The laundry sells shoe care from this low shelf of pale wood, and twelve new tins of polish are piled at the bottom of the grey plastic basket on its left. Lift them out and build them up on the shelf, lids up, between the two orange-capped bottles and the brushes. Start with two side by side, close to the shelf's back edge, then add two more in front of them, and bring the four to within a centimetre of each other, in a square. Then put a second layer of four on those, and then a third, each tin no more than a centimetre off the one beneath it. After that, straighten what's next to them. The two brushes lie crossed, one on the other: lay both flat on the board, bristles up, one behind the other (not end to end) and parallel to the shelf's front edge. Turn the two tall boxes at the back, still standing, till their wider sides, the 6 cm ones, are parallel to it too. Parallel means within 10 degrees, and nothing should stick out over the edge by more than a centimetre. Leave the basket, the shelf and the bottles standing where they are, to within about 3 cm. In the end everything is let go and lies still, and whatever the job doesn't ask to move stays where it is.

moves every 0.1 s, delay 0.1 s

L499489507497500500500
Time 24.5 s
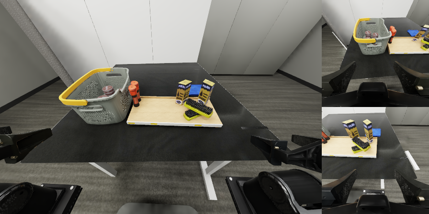C543 R575562281499563577600500501106 L415551281506552585600499494107

L499478514495500500500
L498462532491499500500
L497452546489499501500
L497454563488499501494
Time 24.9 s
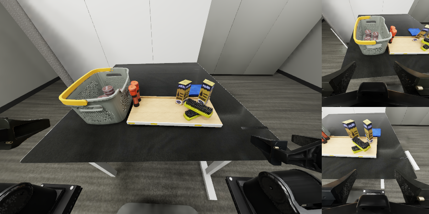C543 R575562281499563577600500501106 L415542288506561579600498494107

L498461572489499501494
L498475578489499501495
L500484581489499501500
L500496582489500501500
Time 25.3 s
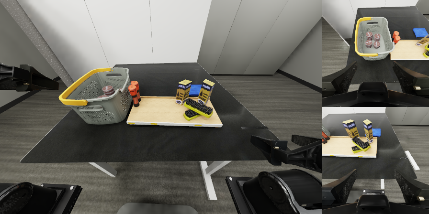C543 R575562281499563577600500501106 L414532312504573569600499496100

L500505583490499501500
L500516581491499501500
L500524579491499501500
L501531574492500501494
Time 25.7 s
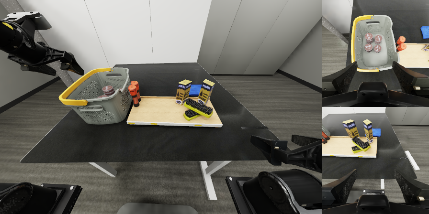C543 R575562281499563577600500501106 L414538338502582557600499497100

L502535570492500501494
L502533556494500501500
L502528544495500501500
L502515526
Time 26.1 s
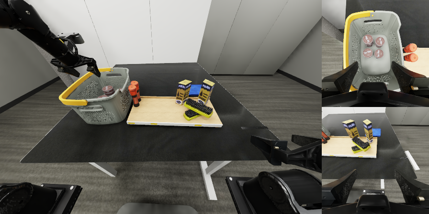C543 R575562281499563577600500501106 L414551357502587549600500497095

L502504514
L502499506
L502497504
L502498503
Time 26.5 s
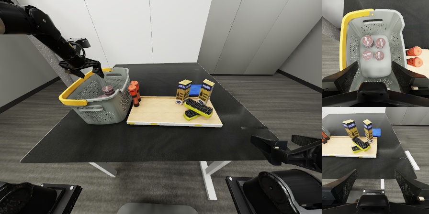C543 R575562281499563577600500501106 L414552360501588548600500497095

L502498503
L501498502
L501499502
hold
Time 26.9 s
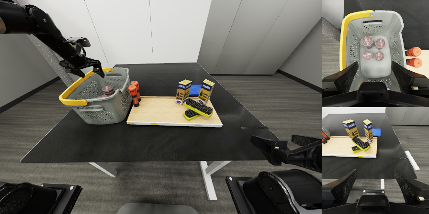C543 R575562281499563577600500501106 L414552361501587549600500497095

hold
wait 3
L497507509502496500500
L494515518503492500500
L488528534504486500500
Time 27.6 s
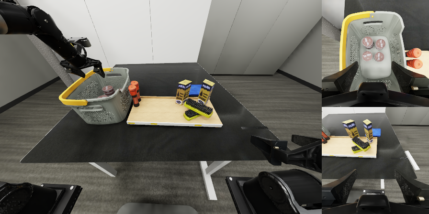C543 R575562281499563577600500501106 L414553363500587550600500500095

L484538545504481501500
L481543553506478501500
L480544556507476501500
L480542555507477502500
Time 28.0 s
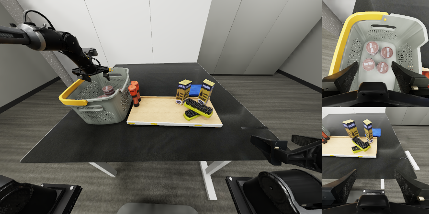C543 R575562281499563577600500501106 L409566377488585552598502520095

L480540554507477502500
L483532543506481502500
L486524534505485502500
L492512518503491501500
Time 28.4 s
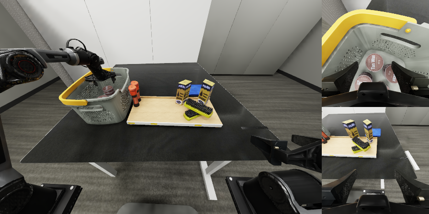C543 R575562281499563577600500501106 L403582395472580553590502544095

L495503507501495501500
L497499499
L498498498
L498499497
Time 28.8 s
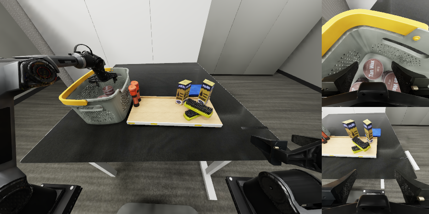C543 R575562281499563577600500501106 L403583398470579553588501547095

L498499497
L499499498
hold
hold
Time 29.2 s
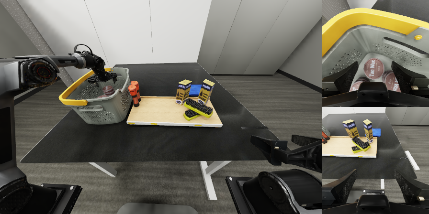C543 R575562281499563577600500501106 L402583397469580552588502548095

hold
hold
L499509498
L498519496
L498524497
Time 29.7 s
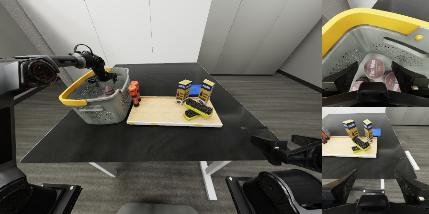C543 R575562281499563577600500501106 L402585396469580552588503548095

L499524498
L499518500
L499517500
L499513499
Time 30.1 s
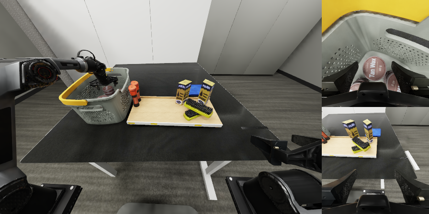C543 R575562281499563577600500501106 L402589396469579553588502548095

L499510499
L499508498
L499507498
L499507498
L499507499
